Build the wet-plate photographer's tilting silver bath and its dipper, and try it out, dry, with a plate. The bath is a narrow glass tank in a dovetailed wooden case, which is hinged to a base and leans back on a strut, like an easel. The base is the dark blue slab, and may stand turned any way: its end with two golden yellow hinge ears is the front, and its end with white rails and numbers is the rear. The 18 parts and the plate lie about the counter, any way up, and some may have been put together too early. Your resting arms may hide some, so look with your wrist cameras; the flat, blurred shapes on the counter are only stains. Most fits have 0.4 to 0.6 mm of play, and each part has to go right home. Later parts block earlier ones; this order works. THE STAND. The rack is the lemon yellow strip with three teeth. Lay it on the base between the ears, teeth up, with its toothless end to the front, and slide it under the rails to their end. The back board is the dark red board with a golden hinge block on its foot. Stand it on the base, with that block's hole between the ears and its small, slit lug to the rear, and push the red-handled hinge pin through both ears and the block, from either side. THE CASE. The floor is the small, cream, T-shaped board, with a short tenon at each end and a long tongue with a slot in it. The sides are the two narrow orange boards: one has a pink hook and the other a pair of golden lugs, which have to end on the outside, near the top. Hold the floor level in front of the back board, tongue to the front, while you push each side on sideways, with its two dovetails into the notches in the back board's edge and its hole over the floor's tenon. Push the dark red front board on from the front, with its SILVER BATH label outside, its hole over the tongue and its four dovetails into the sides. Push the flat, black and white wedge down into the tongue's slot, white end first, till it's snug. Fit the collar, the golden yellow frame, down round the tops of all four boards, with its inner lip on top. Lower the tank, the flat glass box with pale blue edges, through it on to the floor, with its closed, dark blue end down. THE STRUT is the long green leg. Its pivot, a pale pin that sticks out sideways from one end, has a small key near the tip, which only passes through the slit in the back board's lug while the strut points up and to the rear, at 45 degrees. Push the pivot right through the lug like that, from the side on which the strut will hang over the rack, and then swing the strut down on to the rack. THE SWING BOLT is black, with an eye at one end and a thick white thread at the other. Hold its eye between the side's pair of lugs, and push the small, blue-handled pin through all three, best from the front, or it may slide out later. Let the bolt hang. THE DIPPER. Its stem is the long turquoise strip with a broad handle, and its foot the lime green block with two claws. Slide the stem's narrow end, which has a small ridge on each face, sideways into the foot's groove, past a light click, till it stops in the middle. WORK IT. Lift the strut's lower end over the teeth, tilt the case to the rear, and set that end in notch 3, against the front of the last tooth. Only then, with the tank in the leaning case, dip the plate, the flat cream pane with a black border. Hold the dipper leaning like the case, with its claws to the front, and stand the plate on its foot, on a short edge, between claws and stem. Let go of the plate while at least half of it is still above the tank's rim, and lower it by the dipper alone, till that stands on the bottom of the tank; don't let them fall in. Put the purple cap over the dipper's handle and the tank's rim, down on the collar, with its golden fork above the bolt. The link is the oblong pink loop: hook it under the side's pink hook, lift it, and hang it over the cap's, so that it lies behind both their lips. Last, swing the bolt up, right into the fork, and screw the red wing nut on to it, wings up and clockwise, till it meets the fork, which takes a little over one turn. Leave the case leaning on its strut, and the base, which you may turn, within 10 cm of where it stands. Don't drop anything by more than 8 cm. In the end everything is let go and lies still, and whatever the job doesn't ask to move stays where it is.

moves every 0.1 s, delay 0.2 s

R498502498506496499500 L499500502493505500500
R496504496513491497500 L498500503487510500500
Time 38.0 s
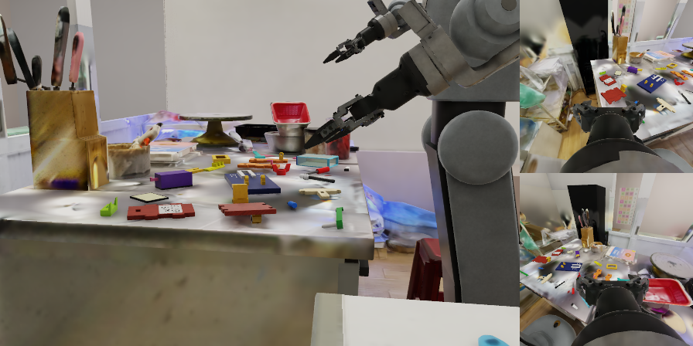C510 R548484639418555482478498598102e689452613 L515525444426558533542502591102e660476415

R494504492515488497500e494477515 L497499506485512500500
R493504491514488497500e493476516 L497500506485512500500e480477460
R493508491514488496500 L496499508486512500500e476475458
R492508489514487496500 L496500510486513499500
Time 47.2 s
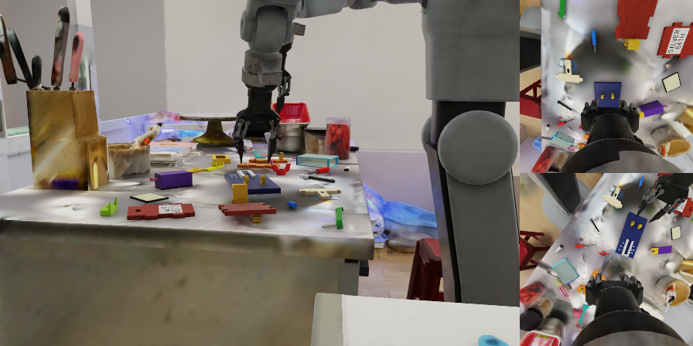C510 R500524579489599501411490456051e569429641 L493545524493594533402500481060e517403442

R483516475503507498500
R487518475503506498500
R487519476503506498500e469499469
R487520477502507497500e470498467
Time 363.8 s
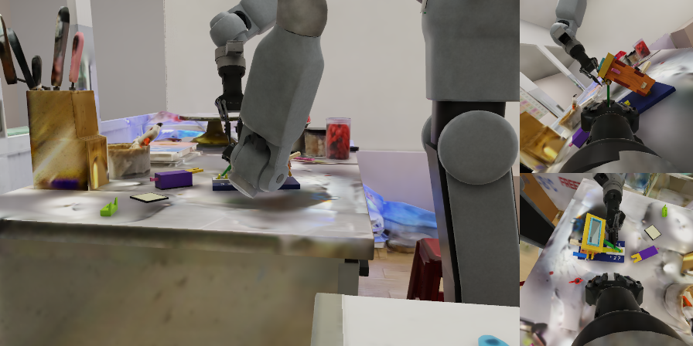C510 R480538562505596472402499482020e544417614 L481545539481513597576565506008e516453428

R501501508504486504509 L500501500500500500513
R502500510505483505506 L501500500501500500510
R503500511505483505500 L501497502e500501500
R504500513505483504500 L500493496499499499500
R504500514505483504500 L502492489496499499500
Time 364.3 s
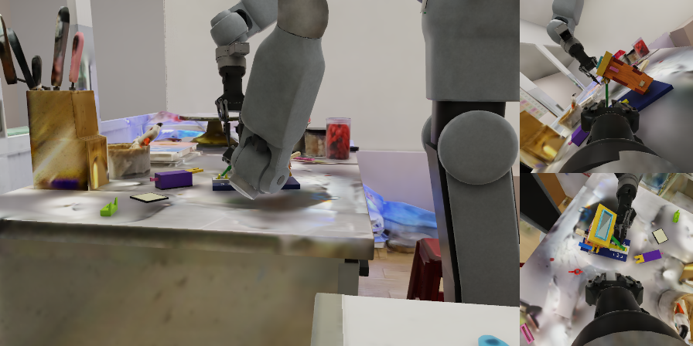C510 R480539566504598480409495458027e544415613 L481545538481513597576564506019e517450426

R503500515505483504500 L505490478492499499500
R504500515505483503500 L509488472490498498500
R505500517506482503500 L504488474488498503540
R505499518506482503500e505497506 L501492479486500507540e507464485
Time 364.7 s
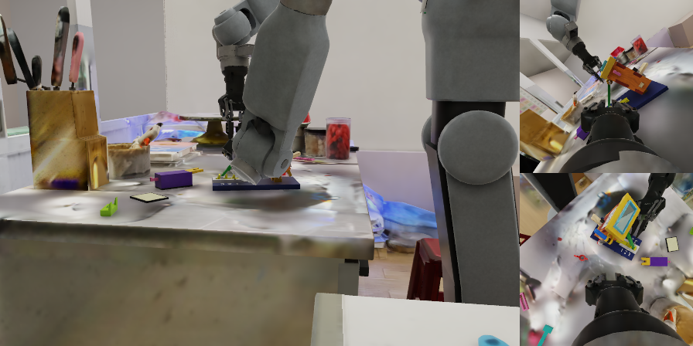C510 R481539573502599488423494436027e545412613 L481542528478526594576565500024e518440421

R505499518505483502500e505498507 L496492480485501509534
R505499518504483501500 L492493478485501510515
R505500521505483501500 L490494478485502510506
R504499523505483501500 L488494478485502510500
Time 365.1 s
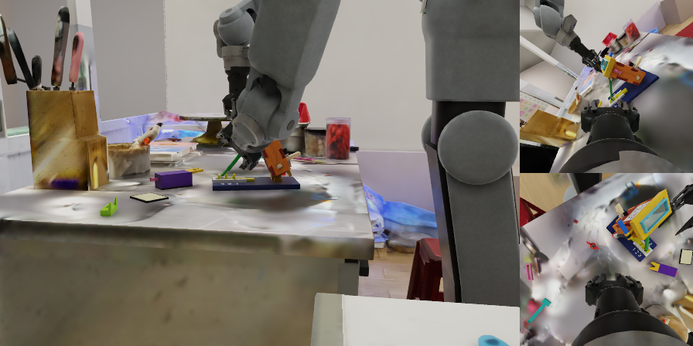C510 R482539581501600497443498418027e547410614 L477540518474543586566573484062e522426415

R505499523505483501500 L484494477485503509500
R505499523506484501500 L483495477484503508500
R506500524506483500500 L479495477484503509500e507479499
R506500524505483499500 L480495479484504509500e506481500
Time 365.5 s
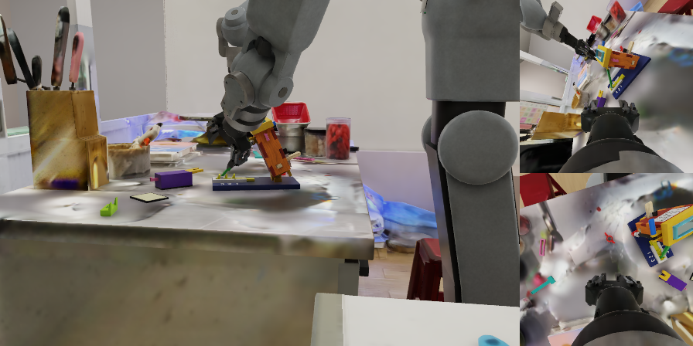C510 R483538589499600504462504407027e548408615 L471538509470557577557575466063e524416414

R506500525505483499500 L478497478484504508500
R506500525506483499500 L476497479484505507500
R506500525506484499500 L474498477483506507500
R506500525505484498500 L472498477483506507500
